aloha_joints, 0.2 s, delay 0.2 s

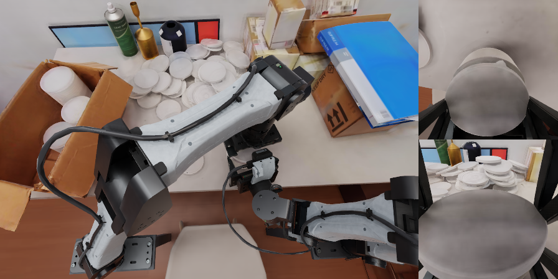R joints 72 103 19 59 53 21, 231 -47 61, 93 26 -26, 27 -96 0, 88. L joints -55 128 121 -84 1 -71, 241 -44 110, -2 1 -100, 26 -97 -2, 84. Camera 57 64 590, 40 -2 -92, -5 -100 1
[-0.967, 2.232, 2.104, -1.461, 0.011, -1.232, 0.85, 1.250, 1.803, 0.335, 1.023, 0.929, 0.370, 0.89]

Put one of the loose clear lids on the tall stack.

[-0.967, 2.233, 2.114, -1.463, 0.010, -1.232, 0.75, 1.250, 1.803, 0.335, 1.023, 0.929, 0.370, 0.77]
